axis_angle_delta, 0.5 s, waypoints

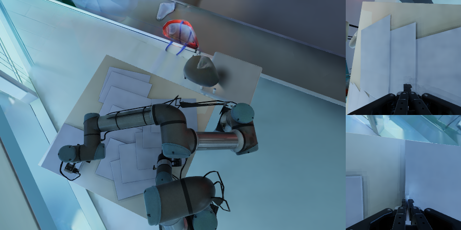R 725 239 48, 16 0 -99, 99 0 16, 8. L 318 9 39, 26 -59 -76, -30 70 -65, 0. Camera 203 170 1373, 11 -25 -96, -93 -38 0

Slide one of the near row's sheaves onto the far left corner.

right position: 0.4 -0.1 -1.0; rotation: 0.39 -0.92 0.00 0.5; gripper: 0.0
left position: 0.0 0.0 0.0; gripper: 0.0
